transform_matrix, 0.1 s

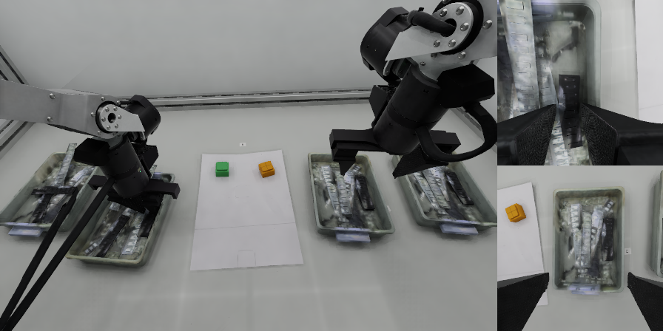R 302 -225 148, 17 -2 -99, -11 -99 0, 87. L 318 190 31, 1 0 -100, -17 -99 0, 29. Camera 35 -21 456, 69 0 -73, -3 -100 -3
right matrix: 0.980 -0.105 0.171 0.302 -0.104 -0.994 -0.017 -0.225 0.172 -0.001 -0.985 0.148; gripper: 0.087
left matrix: 0.986 -0.169 0.013 0.318 -0.169 -0.986 0.002 0.190 0.013 -0.004 -1.000 0.031; gripper: 0.029

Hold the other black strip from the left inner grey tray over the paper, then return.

right matrix: 0.980 -0.105 0.172 0.303 -0.103 -0.994 -0.017 -0.224 0.173 -0.001 -0.985 0.148; gripper: 0.088
left matrix: 0.986 -0.165 0.009 0.317 -0.165 -0.986 -0.001 0.191 0.009 -0.001 -1.000 0.032
